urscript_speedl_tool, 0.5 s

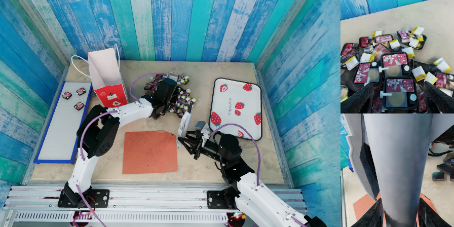R 60 667 258, -86 17 49, 52 28 81, 32. L 17 754 550, 25 55 80, 95 2 -31, 53. Camera 839, 1 88 47, 100 -2 0

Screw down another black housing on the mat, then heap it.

speedl(in_tool([-0.001, 0.000, 0.000, 0.00, -0.01, -0.01]), a=5) # right
rq_move(255) # right
speedl(in_tool([0.055, 0.012, -0.110, -0.14, -0.15, 0.11]), a=5) # left
rq_move(104) # left
